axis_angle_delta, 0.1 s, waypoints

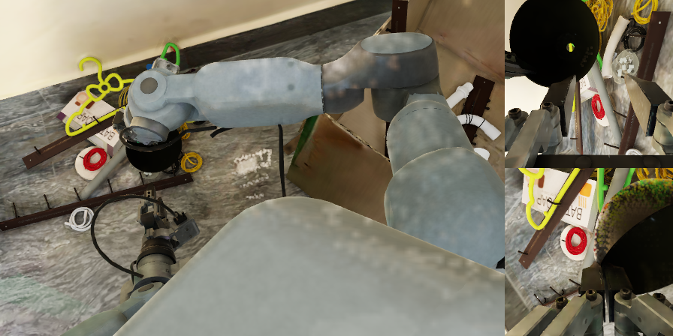R 558 -168 185, 40 11 -91, -80 -44 -40, 3. L 445 -127 149, 70 -53 -48, -50 12 -86, 42. Camera 58 -1 1202, 25 -27 -93, -72 -69 0

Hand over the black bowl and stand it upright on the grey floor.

right position: -0.6 0.8 -0.4; rotation: -0.22 0.91 0.36 1.1; gripper: 0.0
left position: 0.0 -0.1 -0.1; rotation: 0.67 -0.21 -0.71 1.3; gripper: 4.1
